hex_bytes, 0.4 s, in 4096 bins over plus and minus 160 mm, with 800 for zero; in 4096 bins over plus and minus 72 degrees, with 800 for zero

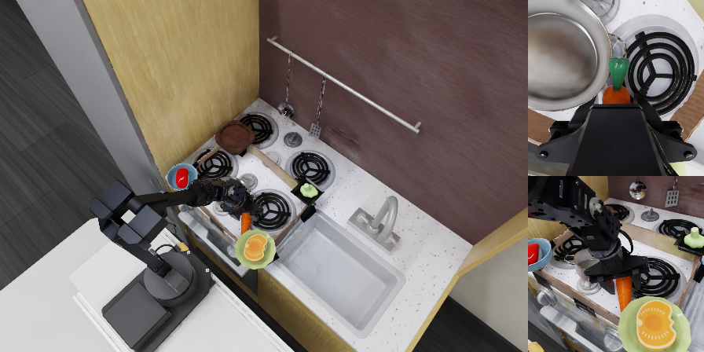R -37 850 393, 22 97 8, 97 -21 -14, 40. Camera 946, 1 86 51, 100 -1 0

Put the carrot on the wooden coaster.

8077FF7FE7F5806808A44
